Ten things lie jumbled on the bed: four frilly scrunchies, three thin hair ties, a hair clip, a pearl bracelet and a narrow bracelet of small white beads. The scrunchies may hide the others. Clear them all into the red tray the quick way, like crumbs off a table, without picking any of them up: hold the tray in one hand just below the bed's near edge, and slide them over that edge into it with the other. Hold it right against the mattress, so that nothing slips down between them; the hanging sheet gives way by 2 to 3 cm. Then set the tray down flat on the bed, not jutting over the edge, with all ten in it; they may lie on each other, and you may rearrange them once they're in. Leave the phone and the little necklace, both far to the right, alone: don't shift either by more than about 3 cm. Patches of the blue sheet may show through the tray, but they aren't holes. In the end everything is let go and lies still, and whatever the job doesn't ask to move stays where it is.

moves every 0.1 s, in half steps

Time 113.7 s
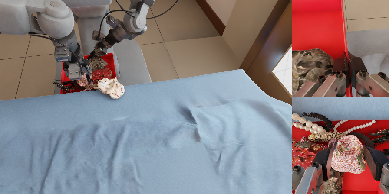C553 R438652386497599514402500480047e354549354 L431664430425564485480500598002e517553500

R500462526508498501500
R502432500e500468474
R517404470e504452460
R520392463
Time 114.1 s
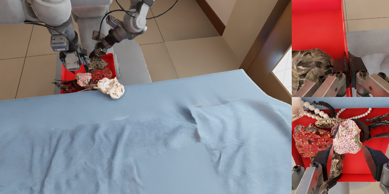C553 R438638386496598518402500479047e356544349 L431664430425564485480500598002e517553500

R549412443492500497500
R574436429488500496500
R598470418485500496504e590472441
R608494408483502495500e602470441
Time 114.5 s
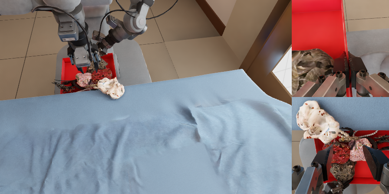C553 R452627374499599511402501479048e365540342 L431664430425564485480500598002e517553500

R604506405482500497507
R601508409484502499505
R580508431488502498505
R557504448490502498500e555478482
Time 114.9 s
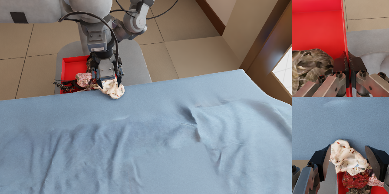C553 R472628358501600500402501479054e384538336 L431664430425564485480500598002e517553500

R524504473e530478487
R508500489
R496502499
hold
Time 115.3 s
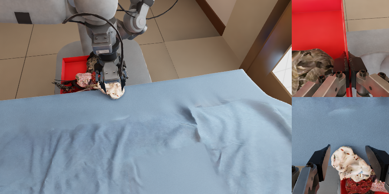C553 R475629354501600498402500480055e388535334 L431664430425564485480500598002e517553500

hold
R493526505 L498498502
R489552508 L497498506
R484586514 L517498511
R486604512 L536500514
